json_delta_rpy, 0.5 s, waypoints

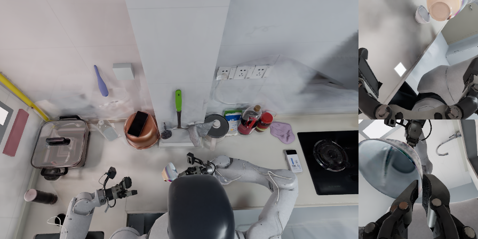R 295 37 217, -20 98 3, -49 -8 -87, 5. L 259 266 237, 33 -91 -25, -52 -40 75, 120. Camera 76 33 1307, 46 -1 -89, -4 -100 -1

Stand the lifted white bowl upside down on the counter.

{"right": {"position": {"x": -3.8, "y": 18.4, "z": 1.9}, "rotation": {"roll": 3.5, "pitch": 3.1, "yaw": -0.3}, "grip": 0.00}, "left": {"position": {"x": 15.0, "y": -49.3, "z": 15.8}, "rotation": {"roll": -7.6, "pitch": -3.7, "yaw": 0.1}, "grip": 1.00}}
